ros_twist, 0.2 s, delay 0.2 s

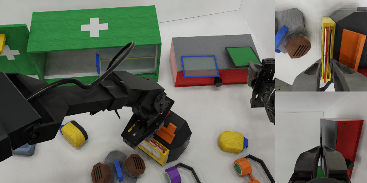R 417 -314 139, 96 -3 -29, -29 1 -96, 3. L 223 7 121, 0 -1 -100, 71 -70 1, 12. Camera -104 59 826, 55 -4 -83, -7 -100 0

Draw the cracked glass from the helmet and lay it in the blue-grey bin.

right_twist: {linear: {x: 0.000, y: 0.000, z: 0.000}, angular: {x: 0.00, y: 0.00, z: 0.00}}
right_gripper: {position: 0.000}
left_twist: {linear: {x: -0.001, y: 0.001, z: -0.008}, angular: {x: 0.00, y: 0.00, z: 0.00}}
left_gripper: {position: 0.012}
